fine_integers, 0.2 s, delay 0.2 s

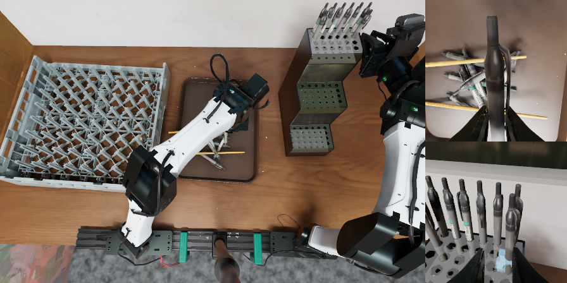R 466 -336 404, 96 22 -17, 23 -97 1, 19. L 351 -13 162, 27 8 -96, -3 -100 -9, 13. Camera 24 19 906, 34 1 -94, 2 -100 -1
46583,-33552,40357,-22870,-2697,-19194,1941,35129,-1275,16190,-30287,637,-4156,1272

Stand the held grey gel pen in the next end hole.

41076,-28489,37734,-22041,-1234,-16335,2184,33456,-1958,23279,-31282,7763,-4482,0
